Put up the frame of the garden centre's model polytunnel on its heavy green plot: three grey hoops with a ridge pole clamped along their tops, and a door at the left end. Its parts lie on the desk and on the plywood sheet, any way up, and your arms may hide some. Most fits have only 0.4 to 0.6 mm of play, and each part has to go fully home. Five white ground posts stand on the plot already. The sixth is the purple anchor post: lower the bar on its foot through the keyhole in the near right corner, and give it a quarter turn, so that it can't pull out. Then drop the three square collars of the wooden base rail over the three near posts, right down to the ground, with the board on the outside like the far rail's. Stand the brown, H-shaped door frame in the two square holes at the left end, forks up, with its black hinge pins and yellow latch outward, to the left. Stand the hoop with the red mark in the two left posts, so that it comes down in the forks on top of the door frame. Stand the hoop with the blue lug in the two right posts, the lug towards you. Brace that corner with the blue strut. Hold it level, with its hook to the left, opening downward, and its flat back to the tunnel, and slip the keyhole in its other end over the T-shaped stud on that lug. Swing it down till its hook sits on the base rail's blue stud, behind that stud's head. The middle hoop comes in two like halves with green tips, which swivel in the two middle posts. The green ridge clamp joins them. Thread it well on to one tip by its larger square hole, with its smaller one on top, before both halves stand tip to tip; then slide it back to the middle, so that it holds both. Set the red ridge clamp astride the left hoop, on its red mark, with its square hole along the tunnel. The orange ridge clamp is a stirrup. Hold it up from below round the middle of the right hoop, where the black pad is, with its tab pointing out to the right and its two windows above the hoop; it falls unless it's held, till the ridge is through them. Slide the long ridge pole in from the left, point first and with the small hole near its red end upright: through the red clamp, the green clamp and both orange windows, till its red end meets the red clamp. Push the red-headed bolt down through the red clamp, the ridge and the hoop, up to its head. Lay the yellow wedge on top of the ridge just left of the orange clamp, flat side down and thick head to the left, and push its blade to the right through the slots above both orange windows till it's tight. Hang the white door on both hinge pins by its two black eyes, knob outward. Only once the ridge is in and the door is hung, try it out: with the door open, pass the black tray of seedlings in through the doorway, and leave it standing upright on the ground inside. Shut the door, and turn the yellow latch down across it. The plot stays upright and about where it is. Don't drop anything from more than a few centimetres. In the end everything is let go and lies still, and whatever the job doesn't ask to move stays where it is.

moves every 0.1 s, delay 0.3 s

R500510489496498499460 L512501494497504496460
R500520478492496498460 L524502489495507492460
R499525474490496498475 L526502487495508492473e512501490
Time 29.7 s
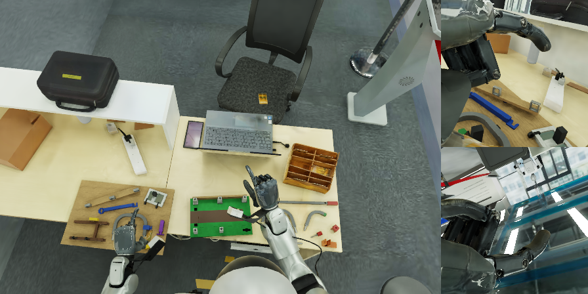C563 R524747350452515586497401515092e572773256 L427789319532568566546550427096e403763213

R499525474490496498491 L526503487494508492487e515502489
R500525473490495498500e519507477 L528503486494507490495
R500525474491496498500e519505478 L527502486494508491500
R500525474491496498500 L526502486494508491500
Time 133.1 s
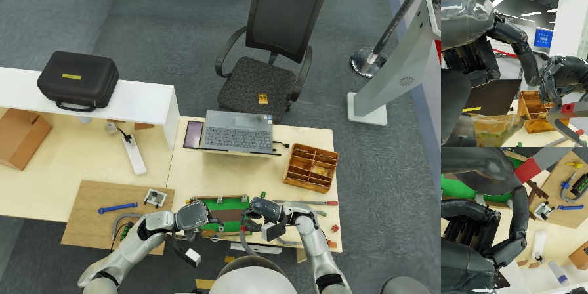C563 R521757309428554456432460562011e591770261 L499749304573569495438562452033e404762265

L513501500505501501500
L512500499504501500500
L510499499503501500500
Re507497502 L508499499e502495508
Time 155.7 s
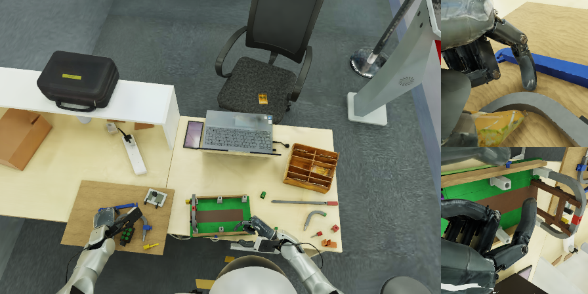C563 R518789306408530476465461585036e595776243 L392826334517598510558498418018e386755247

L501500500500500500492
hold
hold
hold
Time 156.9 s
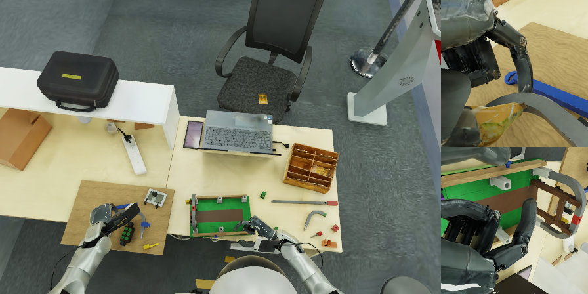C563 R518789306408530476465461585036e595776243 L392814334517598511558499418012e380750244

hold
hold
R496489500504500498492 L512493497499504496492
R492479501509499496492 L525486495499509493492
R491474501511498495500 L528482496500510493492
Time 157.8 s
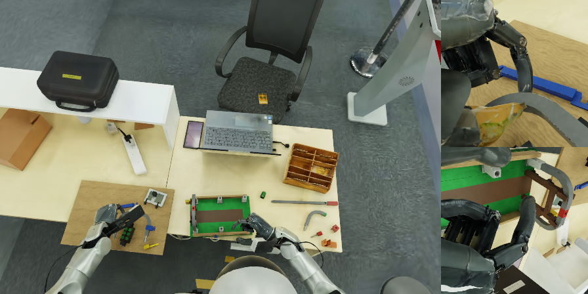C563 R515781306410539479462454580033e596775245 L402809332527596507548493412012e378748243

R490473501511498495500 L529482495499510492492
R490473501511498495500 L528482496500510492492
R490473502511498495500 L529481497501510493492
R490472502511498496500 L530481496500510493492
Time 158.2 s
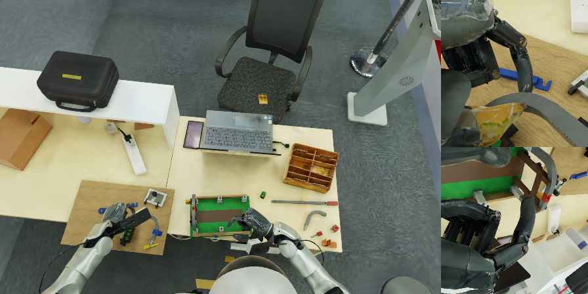C563 R511771307414548484457445571033e596774249 L415803330538593501533487406012e377746243

R490473501511499496500 L530482496500510492492
R490474501510499495500 L530482497501510492492
R490473501511498495500 L531481497500511492492
R490472502511498496500 L531481497500511492492
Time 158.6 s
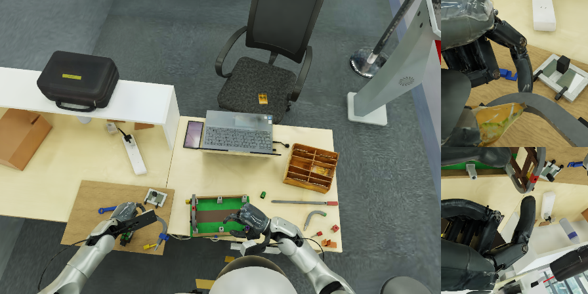C563 R507760308418556491451438561033e595772255 L427796327548588494517484403012e376745245

R485481502509498496500 L531480498501510492492
R479490501508499496500 L532480497501510492492
R478494501508499497500 L531480497501510492492
R487496500504499499500 L531481497500510491492
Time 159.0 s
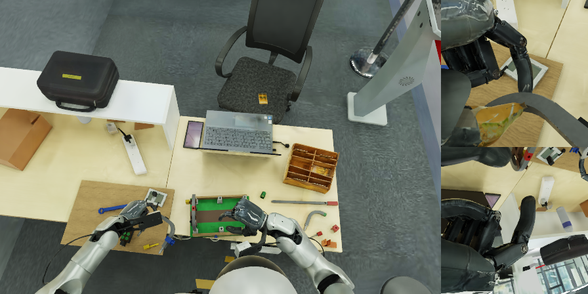C563 R503750309422562498445434551033e592769262 L439789325555582486500482402012e378746248

R496498500 L532480497500510491492e513511512
L532480497501510492492
L533480497501510491492
L533480497500511491492
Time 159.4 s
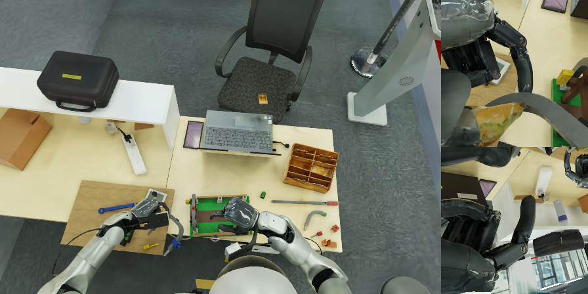C563 R497748309424565502443432545033e588768266 L452782323562575477484483403012e381749252

L531480497500510492492
L531480497501510492492
L532480497501510491492
L530481498500509492492
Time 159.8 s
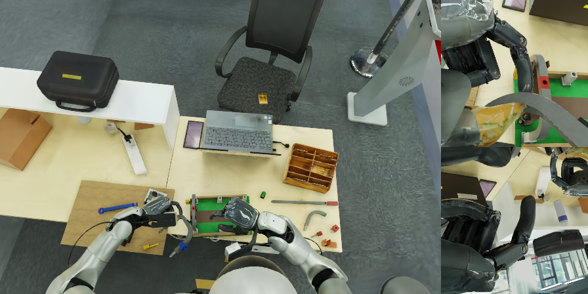C563 R497748309424565502443432545033e588768266 L465775321566568467468485406012e386752258

L519487499500506495492
L516489499501505496492
L516490498500505496492
L515490498500505495492
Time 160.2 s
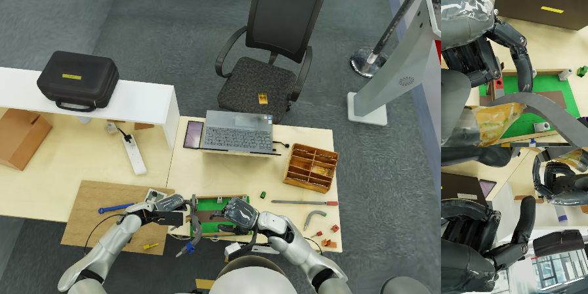C563 R497748309424565502443432545033e588768266 L476768320567561458455489411012e392755264

L512491499500504496492
L510493499500504497492
L508494499500503498492
L507495500500502498492
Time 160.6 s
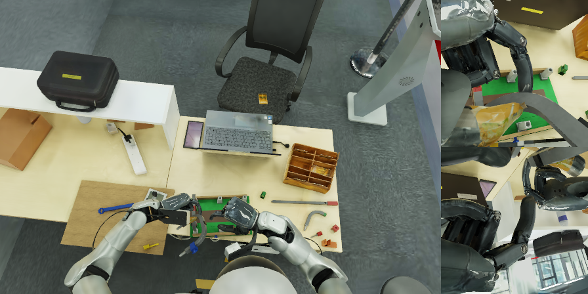C563 R497748309424565502443432545033e588768266 L482765319568557454449491415012e396756267

L506496500
L506496499501502498492
L506496499
L505496500500502499492
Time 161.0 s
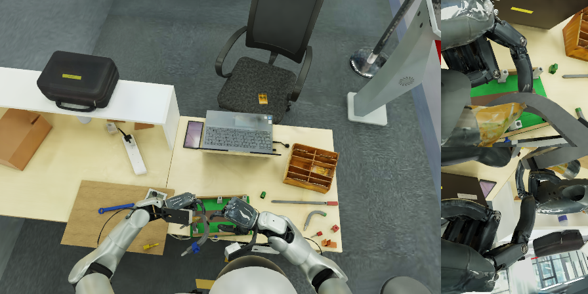C563 R497748309424565502443432545033e588768266 L484763318567555451446492416012e398756269

L503497500
L502498500
hold
hold
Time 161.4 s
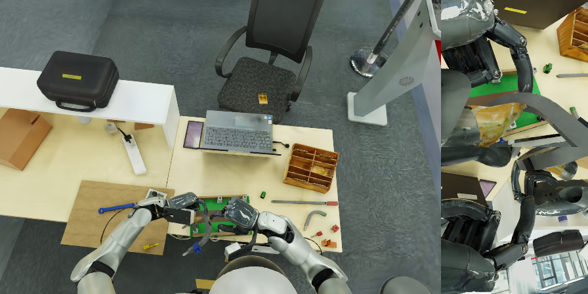C563 R497748309424565502443432545033e588768266 L486762318567555450444494418012e399757270

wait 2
R495505500
R491509499
R490510498
R494506499
R495505499
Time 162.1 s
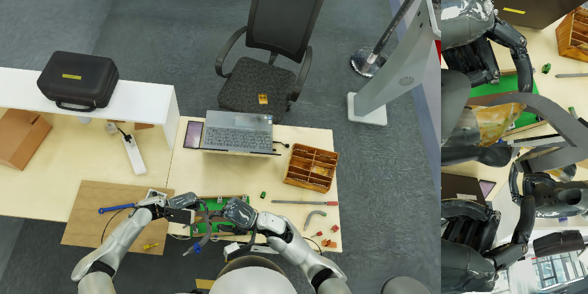C563 R495749309424565502443432545033e587768266 L487762318567554450443494418012e400757270

R495505500
R495506499
R495505499501500501500
R495505499
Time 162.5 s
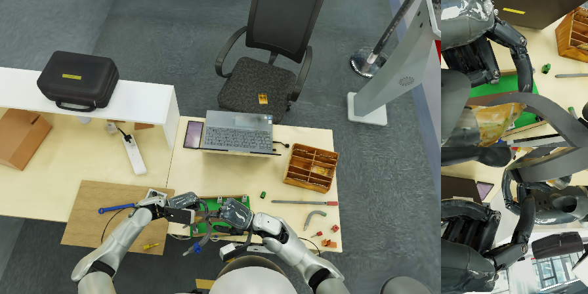C563 R493752309424565502443432545033e585768266 L487762318567554450443494418012e400757270

R495506499
R496504499
R498502499
hold
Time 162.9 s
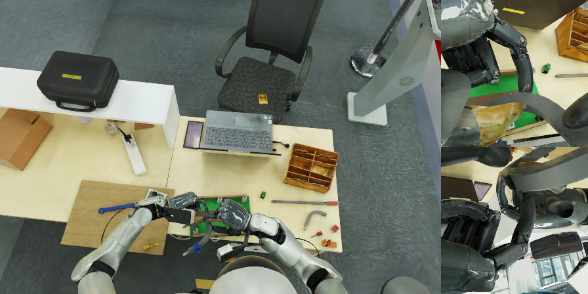C563 R491753309424565503443431544033e584768265 L487762318567554450443494418012e400757270

hold
hold
R500501500500500500470
R500500500500500500470
R500500500500500500492
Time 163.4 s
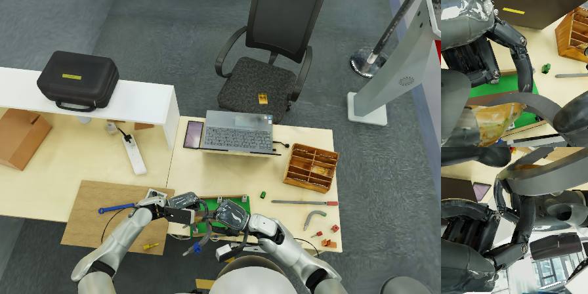C563 R490754309424564502443431544033e584769265 L487762318567554450443494418012e400757270

R500500500500500500491
R500500500500500500491
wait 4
L499500500500500500521
L499500500500500500521
L500500500500500500513
hold
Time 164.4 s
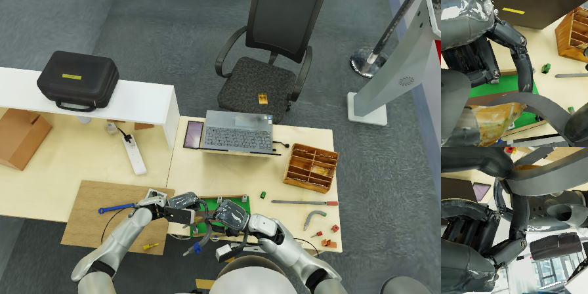C563 R490754309424564502443431544013e584769265 L487762318567554450443494418012e400757270

hold
hold
hold
hold
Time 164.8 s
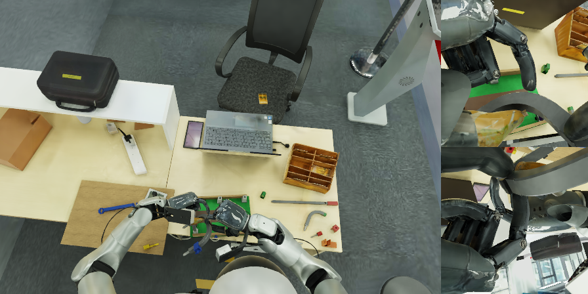C563 R490754309424564502443431544013e584769265 L487762318567554449443494418024e399756270

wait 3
L492494506
L484488512
L480485516
L481485515
L489491509
L496497503
hold
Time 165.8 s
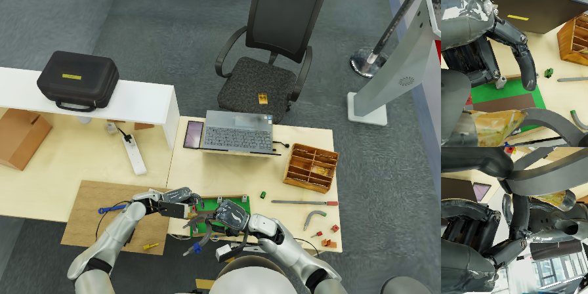C563 R490754309424564502443431544013e584769265 L481758322567554449443493418024e397754272

hold
R509505506504499494491 L496513494499499497513
R517511511508497488491 L492527489498498494513
R514507511507498491492 L493525491498498497508
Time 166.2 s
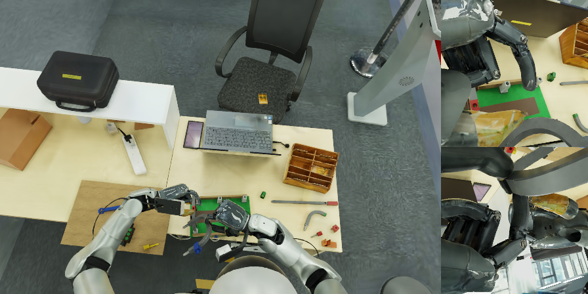C563 R490754309424564502443431544013e584768266 L479756324567554450443494418024e396753273

R514507511507498491492 L493525490498498496500
R518511513509497488492 L492528488498498494500
R514507511506499491492 L494525490497499497500
R514507511506498490492 L498511495
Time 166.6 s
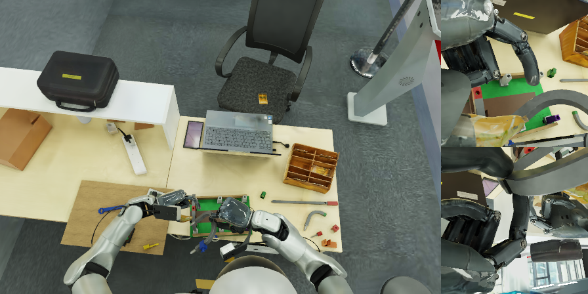C563 R495758312432573506434435537013e588766269 L477763321571549450444497417035e395755268

R519511513509497487492
R523512518511497485492
R523512516511496485492
R523512517511497485492
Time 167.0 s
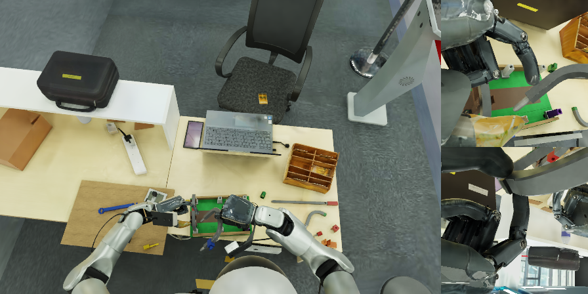C563 R501762316443582511423443527013e593761274 L475770318574545450445498416035e395757264

R523512517511497485492
R522512516510496485492
R522512516510496486492
R522511517511497486492
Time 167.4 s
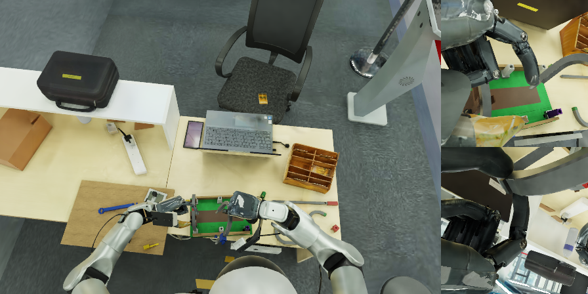C563 R510768322461589522411458515013e599755278 L475770318574545450445498416035e395757264

R523512517511497485492e513478511
R522511516510497486492e511478511
R521509516510497487492
R514506510507498491492
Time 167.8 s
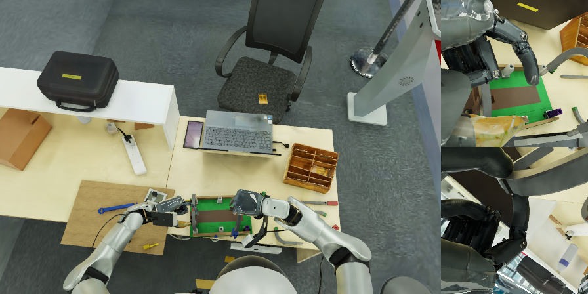C563 R519773328479592534403476504013e603749282 L475770318574545450445498416035e395757264

R509508507504499494492
R507510505503499496492
R506510504502499497492
R505508504502500497492
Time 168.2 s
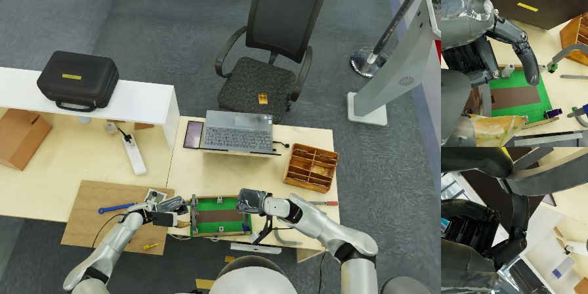C563 R525778333492589544400492499013e606743285 L475770318574545450445498416035e395757264

R504507503502500498492
R503505502501500498492
R503506502501500498492
R503505503
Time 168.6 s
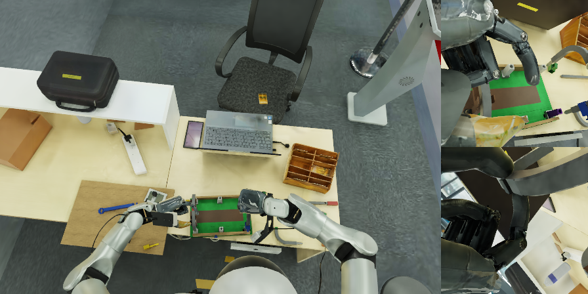C563 R527781335495588547400496497013e606743285 L475770318574545450445498416035e395757264

R502504502501499499492
R502505502
R501503501
hold
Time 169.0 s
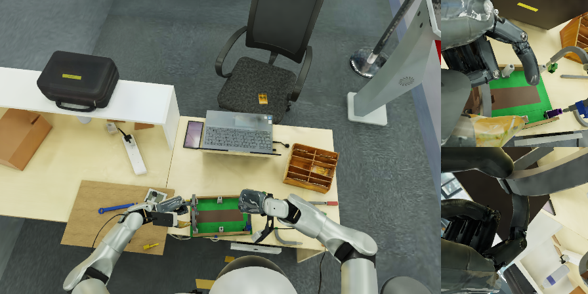C563 R528783335497588548400498497013e606743285 L475770318574545450445498416035e395757264

hold
hold
R500502500501500499492
R500504500
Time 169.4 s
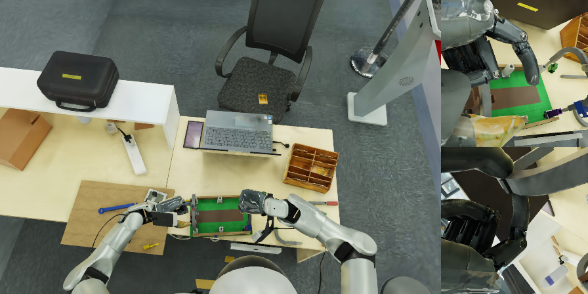C563 R529784336497588548400499496013e606743285 L475770318574545450445498416035e395757264

R500505500
R500506500
R500506500
R500507500
R500507501
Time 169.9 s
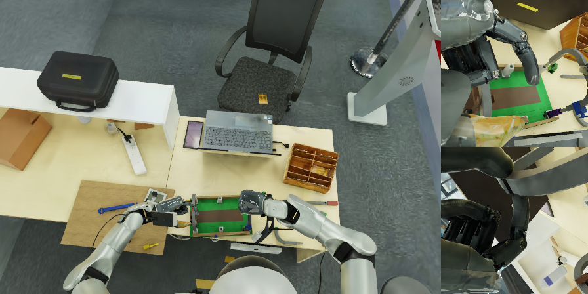C563 R529786336498587549400500496013e606744284 L475770318574545450445498416035e395757264

R501507500
R501506500
R501507500
R501507501
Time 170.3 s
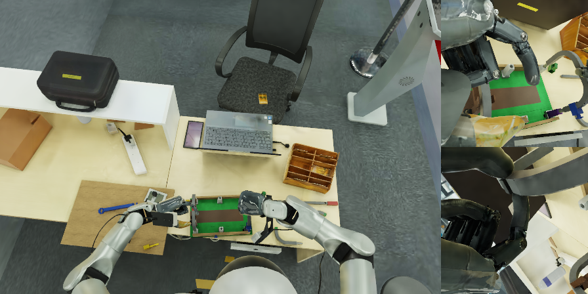C563 R529789336498587549400500496013e605745284 L475770318574545450445498416035e395757264

R501507501
R501507500
R501507500
R501505501
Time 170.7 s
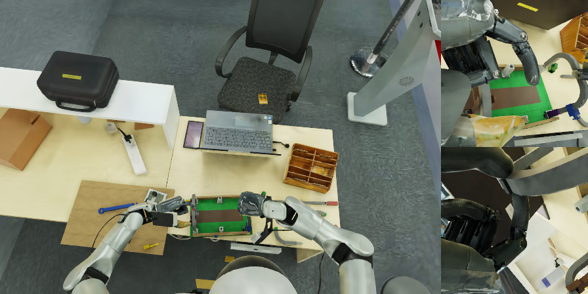C563 R529791336497587549400499496013e605746284 L475770318574545450445498416035e395757264

R501502501
R500500500
hold
hold
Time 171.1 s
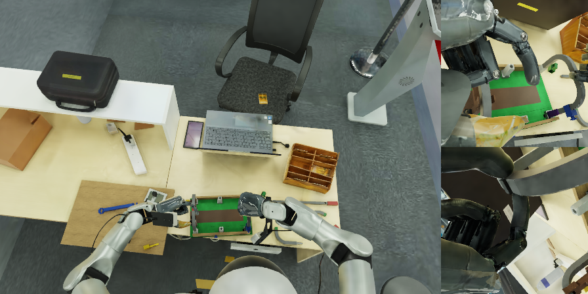C563 R528793336497587549400499496013e604746283 L475770318574545450445498416035e395757264

hold
hold
R500500500500500500521
R500500500500500500521
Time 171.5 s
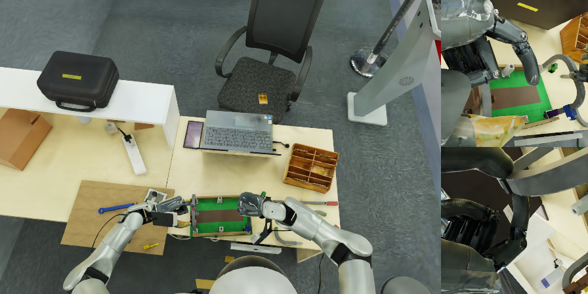C563 R528793336497587549400499496013e604746283 L475770318574545450445498416035e395757264

R500500500500500500513
hold
hold
hold
hold
